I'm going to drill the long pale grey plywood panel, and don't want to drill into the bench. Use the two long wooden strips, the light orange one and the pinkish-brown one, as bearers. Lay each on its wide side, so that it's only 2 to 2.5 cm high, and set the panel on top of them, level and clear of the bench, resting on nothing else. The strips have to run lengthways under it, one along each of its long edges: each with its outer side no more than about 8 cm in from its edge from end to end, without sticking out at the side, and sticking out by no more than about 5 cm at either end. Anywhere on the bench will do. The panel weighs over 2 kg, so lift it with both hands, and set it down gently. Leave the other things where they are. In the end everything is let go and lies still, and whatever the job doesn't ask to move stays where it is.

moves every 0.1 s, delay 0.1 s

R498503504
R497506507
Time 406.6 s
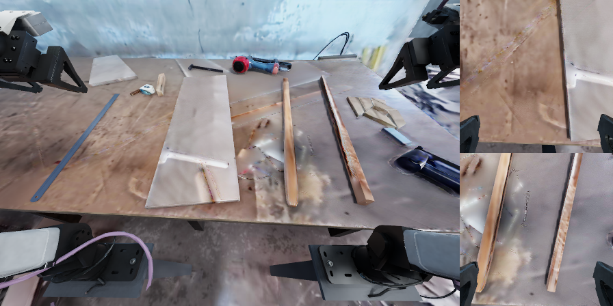C550 R593534328501587549600500499090 L415536328502588547600499499090

R494515517500502500500
R490524525
R485535538499504501494
R484540548500506501494
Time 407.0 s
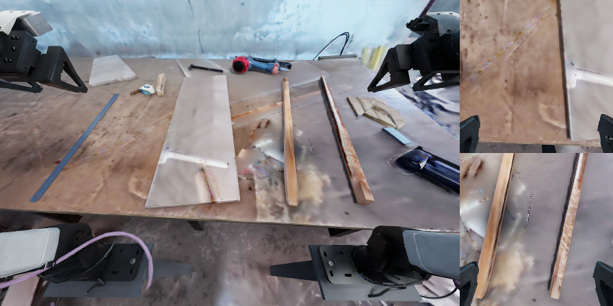C550 R590538332500587549600500500089 L415536328502588547600499499090

R483543555501508500494
R483543558503509500500
R483542559504509500500
R483542560504509500500
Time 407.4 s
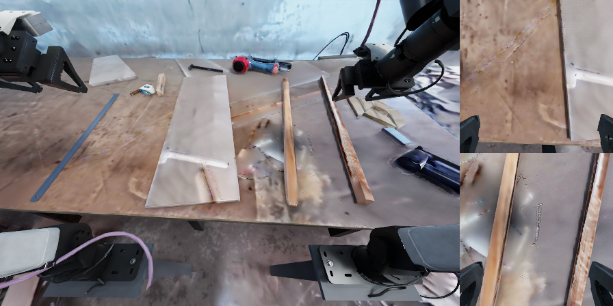C550 R583555349502589545600500496083 L415536328502588547600499499090

R483542560504509500495
R482543560504509500495
R482542558505509500495
R482539559507508500500
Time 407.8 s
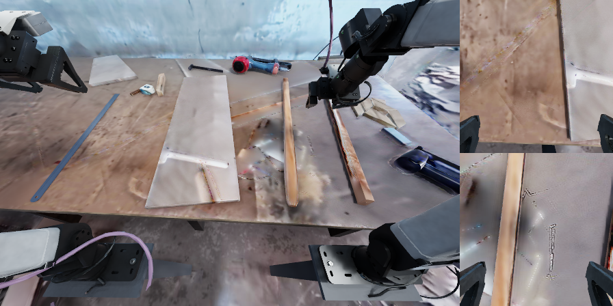C550 R576573365504590543599500489077 L415536328502588547600499499090

R484539554507508500500
R486542550506508500500
R489539541505507500495
R491536535505506500495
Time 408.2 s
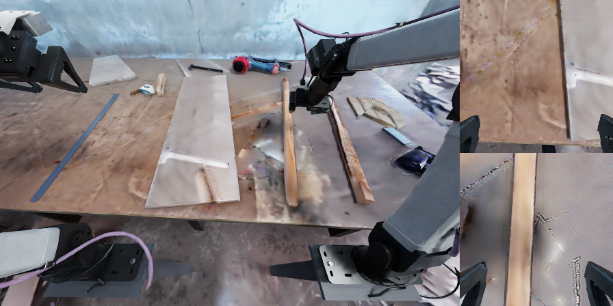C550 R571588378507589544599501484074 L415536328502588547600499499090

R494524526505505500495
R495515521505504500500
R496505515504503500500
R497500512503502499500
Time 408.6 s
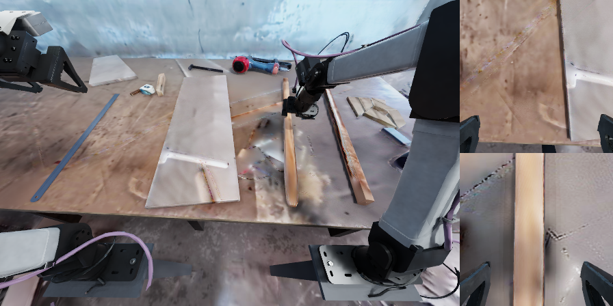C550 R570596383508588546598502480070 L415536328502588547600499499090

R498499509
R499501506
R499504504
R499505503
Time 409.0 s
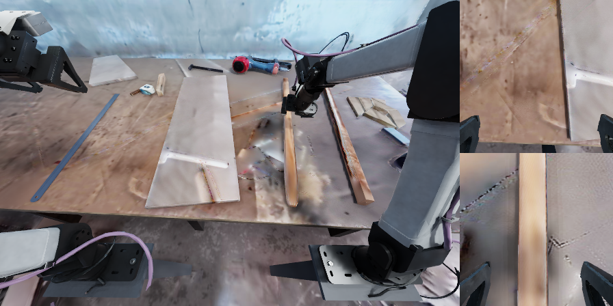C550 R570595384508588548598502480070 L415536328502588547600499499090

R499505503
R499504503
R499505503
R499505503
R499505503
R499505503
R499505503
R499504502
R499501502
R500498502
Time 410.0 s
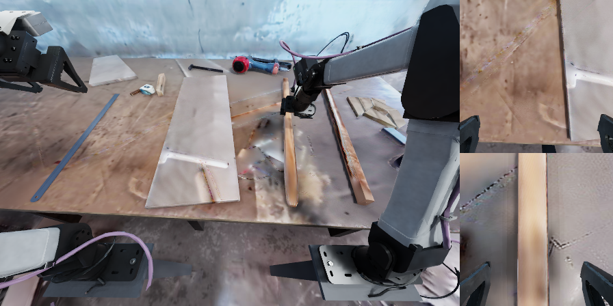C550 R569596385509588547598501479070 L415536328502588547600499499090

R500498502
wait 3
R500503500
R500506500
R499515500
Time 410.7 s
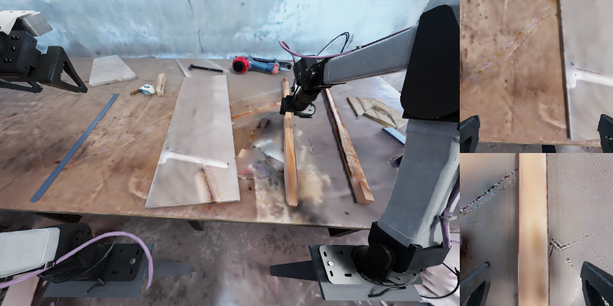C550 R569596385509587548598501479070 L415536328502588547600499499090

R499524500
R499531498
R499536495
R499531495
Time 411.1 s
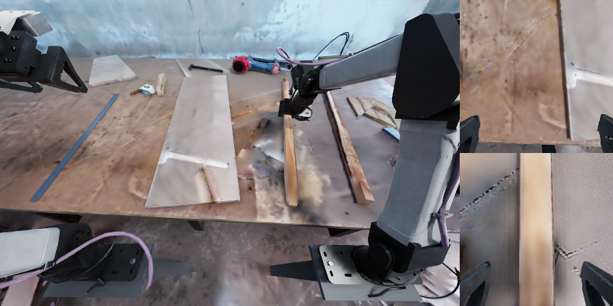C550 R569603386509587548598501479070 L415536328502588547600499499090

R499522497
R500512498500500500460
R501507497500500500460
R501506495500500500460
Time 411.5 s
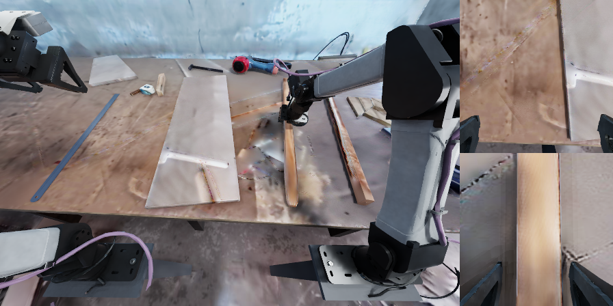C550 R569607387510587548598501479036 L415536328502588547600499499090

R500507494499499501465
R500507494499499501465
R500507494499499501465
R500500495
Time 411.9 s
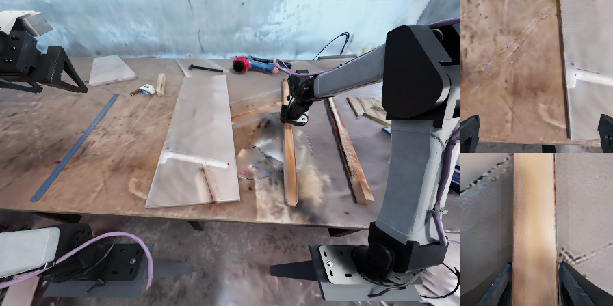C550 R569607387510587548598501479036 L415536328502588547600499499090

R500494497501499501490
R499476501503500501490
R499458505505500501490
R491447507507499501490
R483437509509498501490
R465441509510495502490
R451446510511493502490
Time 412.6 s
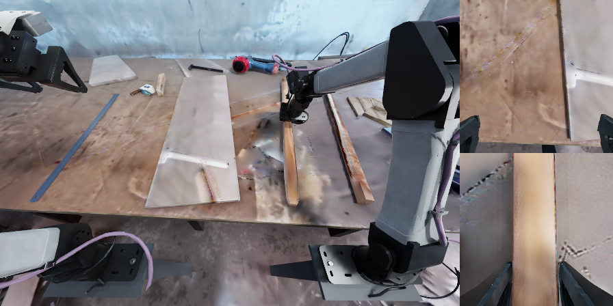C550 R565603386509588546598500481036 L415536328502588547600499499090

R443453510511492502490
R440460509510493503490
R442466509509494503490
R445473509508495502490
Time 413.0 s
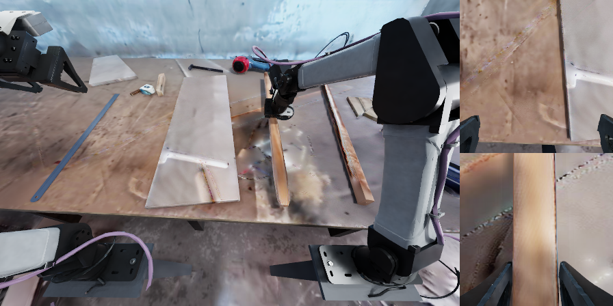C550 R544596386502586550600503492036 L415536328502588547600499499090

R449482508507495501490
R451490505505495501490
R465497505504497501490
R476499507505499501490
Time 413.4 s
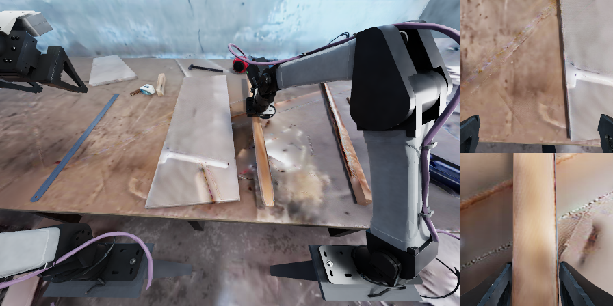C550 R527598385497586551600503501036 L415536328502588547600499499090

R490502510505501501490
R497503512506502501490
R502505512506502501490
R503506509505502501490
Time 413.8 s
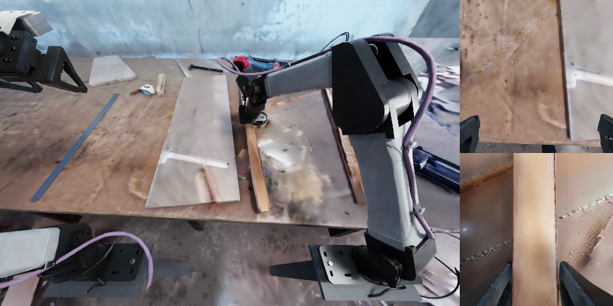C550 R524605383497588548600502502036 L415536328502588547600499499090

R505508504502501500490
R506511499500501499490
R507510497498501499490
R507512495
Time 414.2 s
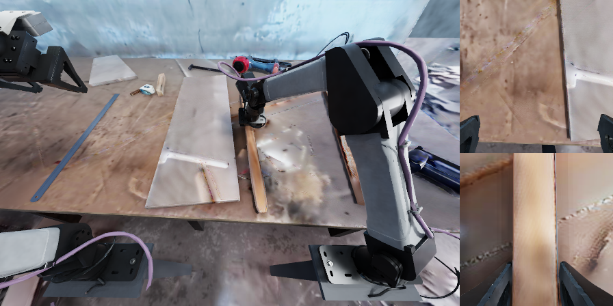C550 R524607384497587549600502502036 L415536328502588547600499499090

R508512496
R507512496
R507512495
R507512495
R507512495
R508512495
R507512495
R507512496498501499490
R505508496498501499504
R504505497
R502501497499500500523
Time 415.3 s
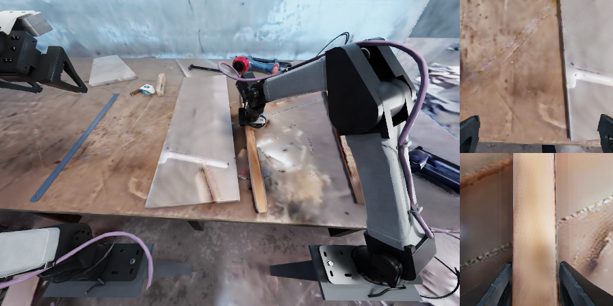C550 R524607384497587549600502502036 L415536328502588547600499499090

R500498498500500500523
R500494497500500500516
R501490497
R505479496
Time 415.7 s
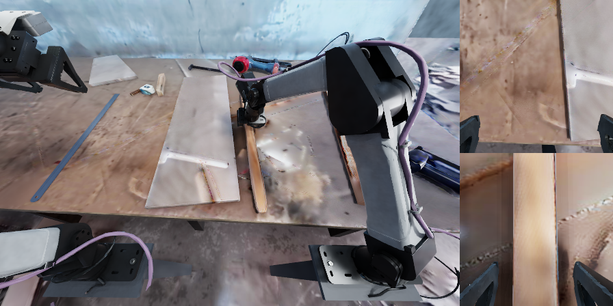C550 R524607384497587549600502502058 L415536328502588547600499499090

R507468494
R519456495
R529442497501502501500
R548438502502503501500
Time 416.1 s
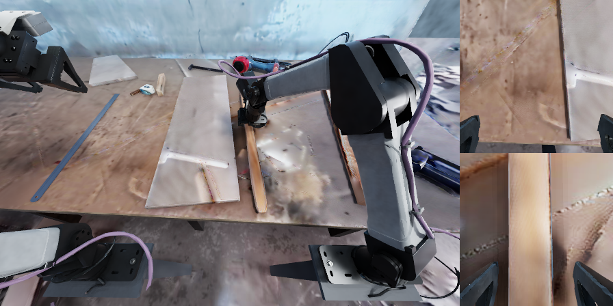C550 R526602382498588548600501501058 L415536328502588547600499499090

R566445503501504501500
R580463499499504500500
R584478495498503499500
R584488492497502500500
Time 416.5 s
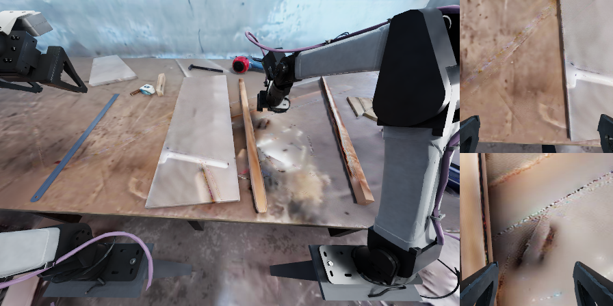C550 R551590386503587549600502491058 L415536328502588547600499499090

R581489493499501500500
R580487496501501501500
R580484498503500501500
R580483500504500501500
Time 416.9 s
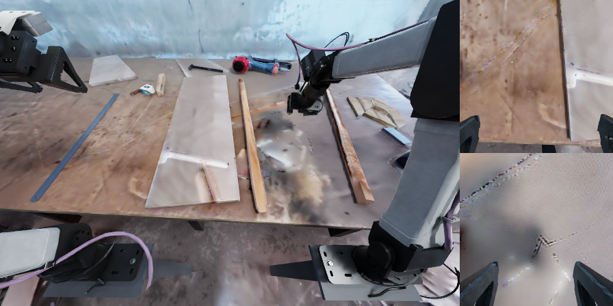C550 R576593384508589545599500483058 L415536328502588547600499499090

R579484500504500501500
R575487500504499501500
R571491501504498501500
R559495505504497501500
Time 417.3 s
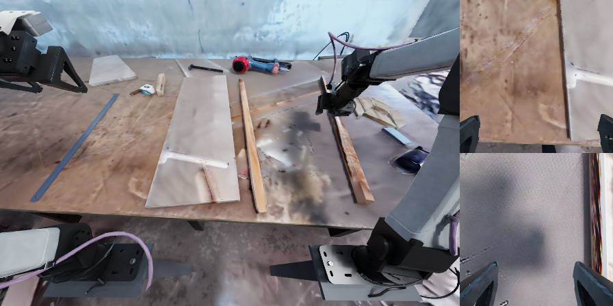C550 R609592382512588545597500475058 L415536328502588547600499499090

R549501507503496501500
R531505505501495501500
R518504504501494502500
R504498504502494502500
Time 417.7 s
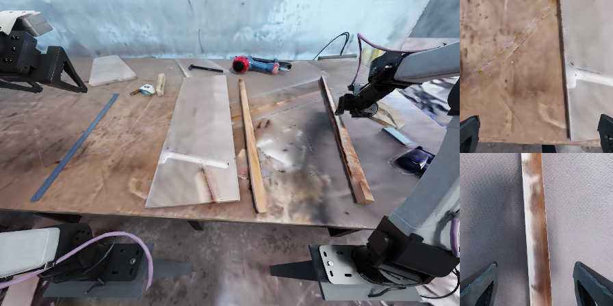C550 R624595383513588545596500473058 L415536328502588547600499499090

R499494505502494502500
R497493505502495501500
R497493504502496501500
R497494503502497501500
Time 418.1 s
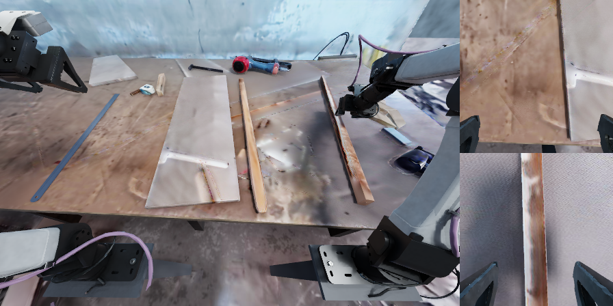C550 R624594383512588546597500475058 L415536328502588547600499499090

R498495503502497501500
R498495503501497501500
R498495502501497502500
R498495502501497502500
R497495502501497502500
R497495502501497501500
R497495502501497501500
R498495502501497501500
R498496501501497501500
R498495501501497502500
R498496501501497502500
R497496501501497502500
R497495502501497501500
R497496501501497501500
R498495501501497501500
R498496501501497501500
R498496501501497501500
R498495501501498501500
R498496501
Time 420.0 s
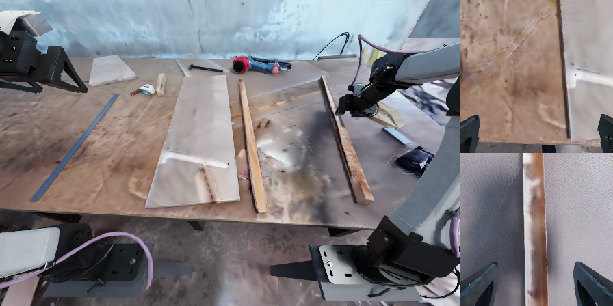C550 R624594384511588547597500476058 L415536328502588547600499499090

R498496501
R498499501
R498503501501498502500
R498512501501497502500
R498522500500497502500
R496531499500497502500
R496534498499497502500
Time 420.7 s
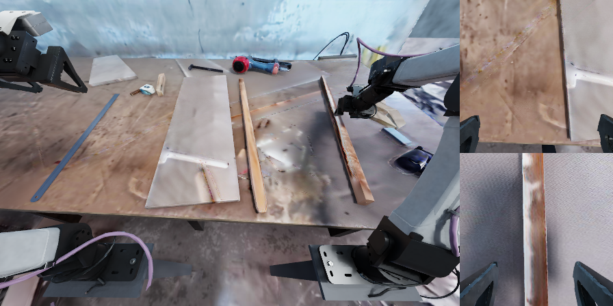C550 R624598385511587547597500476058 L415536328502588547600499499090

R497527499500497502500
R498517501501497501500
R498507501502497501460
R497502501502497501460
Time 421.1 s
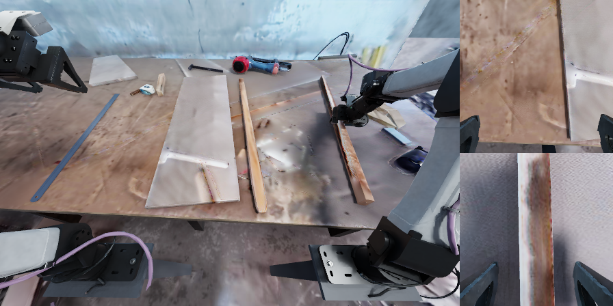C550 R624606384511588547597500476041 L415536328502588547600499499090

R497502499501497502460
R497502498500497502477
R497502498500497502478
R497502498500497502478
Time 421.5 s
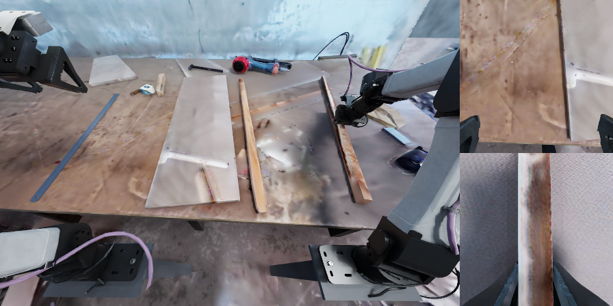C550 R624606384511587547597500477023 L415536328502588547600499499090

R497495500501497501490
R498488501502497501490
R499469505504497500490
R500450509506497500490
R491439510508496503490
R482429513511495506490
R461433512514492516490
R443438512515490525490
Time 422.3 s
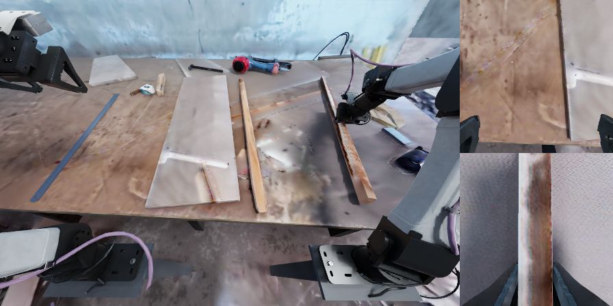C550 R621602383505589544597505478023 L415536328502588547600499499090

R426445513516488531490
R415454510515487536490
R410460505514486539490
R411461504514486540490
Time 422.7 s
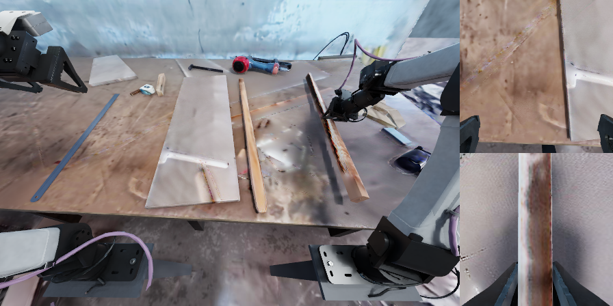C550 R601600383476585547593535485023 L415536328502588547600499499090

R414456506516487540490
R414454505516487541490
R418454504515487541490
R424455504515486541490
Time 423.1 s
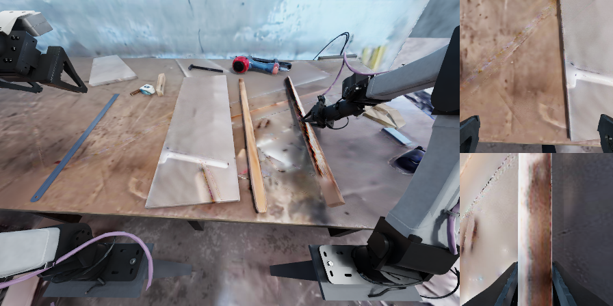C550 R581602381450573547579560491023 L415536328502588547600499499090

R444462507514489531490
R461472509514491521490
R478484509512493513490
R487494506510495509490
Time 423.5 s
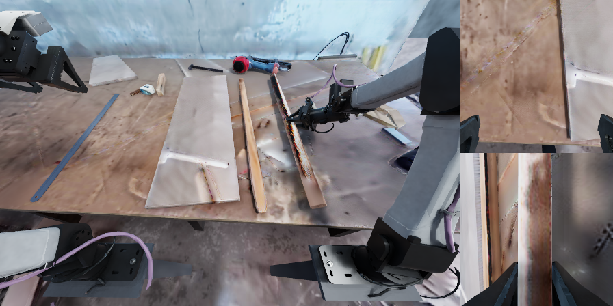C550 R566601381432557547563577497023 L415536328502588547600499499090

R491498502507496507490
R493499499505496506490
R494497498504496505490
R494500495501497504490
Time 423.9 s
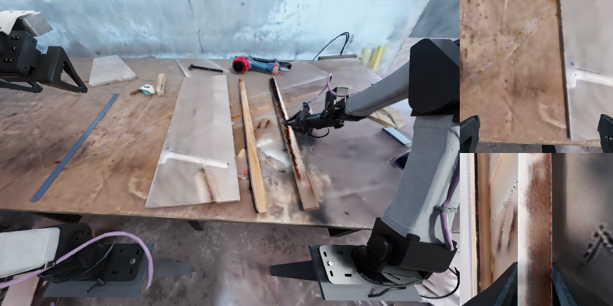C550 R566606382432555548562578497023 L415536328502588547600499499090

R494500494500497504490
R495501493499497504490
R495501493499497504490
R495501493499497504490
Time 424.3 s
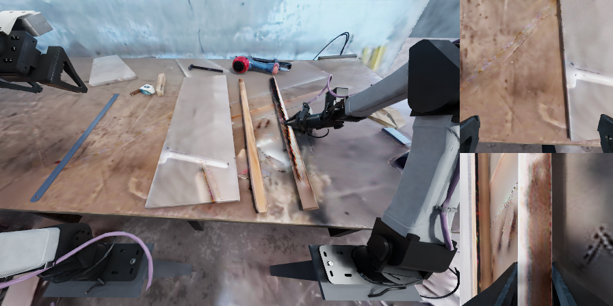C550 R566607382432555548562579497023 L415536328502588547600499499090

R495501493499497504490
R495501493499497504490
R495501493499497503490
R495501493499497503490
R495501494499497503490
R495501494499497502490
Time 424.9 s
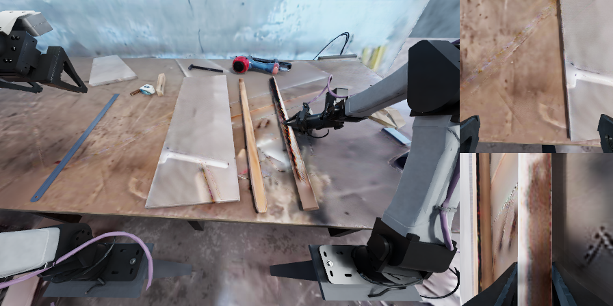C550 R566607382431554548561579498023 L415536328502588547600499499090

R495501494499497502490
R496501494499498502490
R496501494499498502490
R496501494499498502490
R496501494
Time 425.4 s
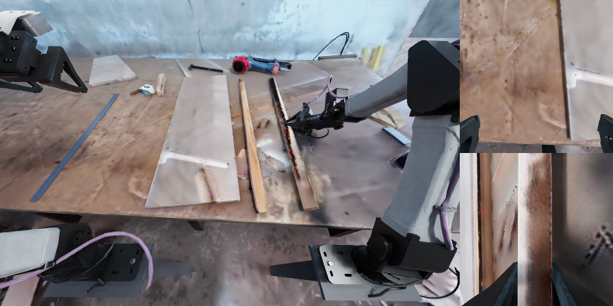C550 R566607381430554548560580498023 L415536328502588547600499499090

R496501494
R496501495
R497501495
R497501495
